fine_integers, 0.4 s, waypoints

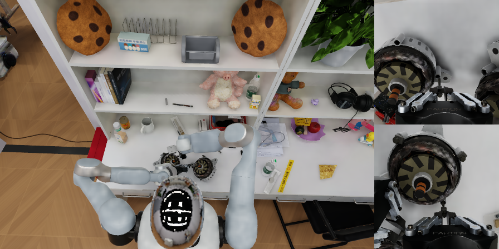R 501 38 88, 26 11 -96, 91 30 28, 10. L 440 -19 70, 55 -48 -68, 19 87 -46, 13. Camera -143 -26 1368, 57 2 -82, 5 -100 1
50103,3792,8810,17367,24102,3684,1005,43990,-1949,7039,483,24247,-6743,1254

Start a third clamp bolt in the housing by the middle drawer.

50174,3928,8579,17346,24099,3675,0,43873,-2102,6987,483,24251,-6763,0
